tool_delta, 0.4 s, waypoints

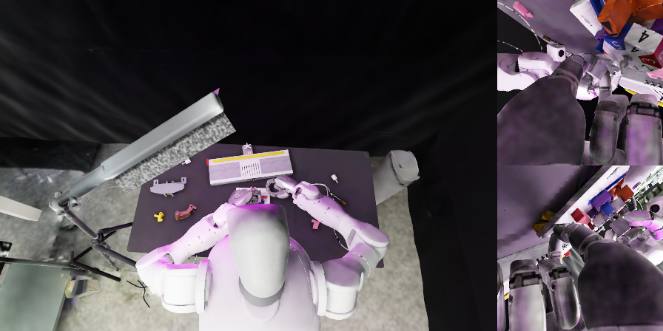R 86 1273 423, -66 74 -12, 20 1 -98, 0, tips -36 -92 190, -38 -97 191, -26 -79 97, -5 -80 91, 14 -85 82. L 47 1234 363, 68 73 8, -5 -6 100, 17, tips -40 89 190, -40 116 192, -22 83 95, -3 85 90, 15 90 78. Camera 1301, -1 91 40, 100 1 0

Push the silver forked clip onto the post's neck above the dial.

R503502502499501501500t500500500i500500500r500500500 L506499502500499500483t500500500i500500500m500500500
